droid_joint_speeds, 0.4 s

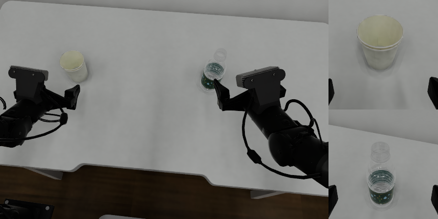R joints 22 82 -28 2 -23 -2, 353 -180 176, 84 30 -46, 33 -94 -1, 96. L joints -2 89 -20 0 -30 0, 339 281 101, 81 -6 -59, -8 -100 0, 96. Camera 36 -35 694, 40 4 -92, 9 -100 0

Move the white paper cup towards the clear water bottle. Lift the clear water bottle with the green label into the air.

[0.03, 0.07, -0.06, 0.03, -0.01, -0.04, 0.00, 0.00, 0.10, -0.05, 0.00, -0.05, 0.00, 0.00]
